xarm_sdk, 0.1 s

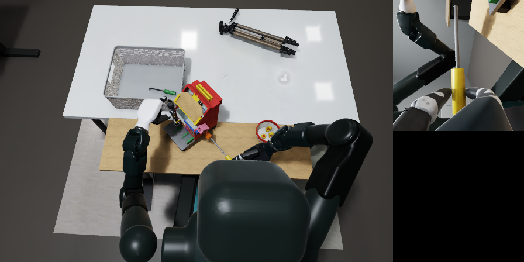R 300 -68 169, -23 96 -18, 9 -16 -98, 17, tips -31 63 213, -23 97 206, -28 67 143, -46 80 131, -69 90 130. L 514 175 237, 57 -66 -48, 81 38 44, 25, tips 7 70 218, 2 116 214, 16 73 152, 34 84 140, 58 94 142. Camera 22 49 1137, 39 3 -92, 3 -100 -1
right.set_servo_cartesian([300.2, -67.5, 168.8, -100.3, -2.6, 13.8])
right.set_gripper_position(149)
right.move_thumb(-30.9, 63.1, 213.2)
right.move_index(-22.6, 97.4, 206.5)
right.move_middle(-27.9, 66.7, 143.1)
right.move_ring(-45.7, 79.9, 130.7)
right.move_little(-69.2, 89.8, 130.0)
left.set_servo_cartesian([514.2, 174.9, 236.9, 137.6, 48.9, 80.2])
left.set_gripper_position(223)
left.move_thumb(7.3, 69.9, 218.3)
left.move_index(1.7, 115.9, 213.8)
left.move_middle(15.7, 73.0, 152.5)
left.move_ring(34.1, 84.2, 140.4)
left.move_little(58.2, 94.3, 142.4)

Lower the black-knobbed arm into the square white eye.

right.set_servo_cartesian([300.2, -67.6, 168.9, -100.3, -2.6, 13.8])
right.set_gripper_position(0)
right.move_thumb(-30.8, 62.9, 213.3)
right.move_index(-22.6, 97.2, 206.4)
left.set_servo_cartesian([515.6, 175.5, 235.0, 138.2, 49.2, 81.1])
left.set_gripper_position(0)
left.move_thumb(7.2, 69.6, 218.3)
left.move_index(1.7, 116.2, 213.9)
left.move_little(58.1, 94.3, 142.2)
